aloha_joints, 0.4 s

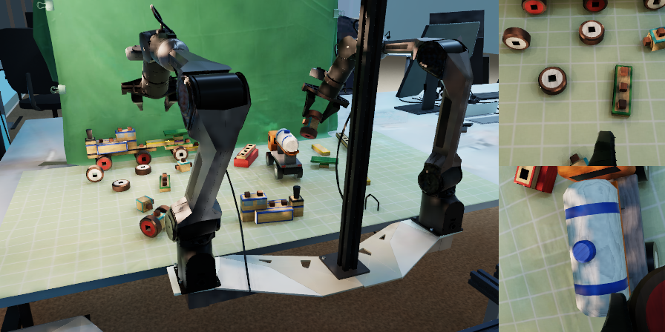R joints 17 90 -80 13 58 30, 363 -148 205, 36 29 -89, -24 -89 -38, 51. L joints 11 60 -63 -10 51 15, 301 323 286, 73 1 -68, -3 -100 -4, 52. Camera -689 424 499, 88 -31 -36, -33 -94 0
[0.187, 1.042, -1.103, -0.172, 0.898, 0.266, 0.52, 0.291, 1.563, -1.397, 0.227, 1.021, 0.531, 0.51]

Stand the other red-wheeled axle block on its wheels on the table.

[0.007, 1.141, -1.234, -0.215, 0.962, 0.325, 0.53, 0.281, 1.440, -1.261, 0.501, 0.976, 0.297, 0.40]
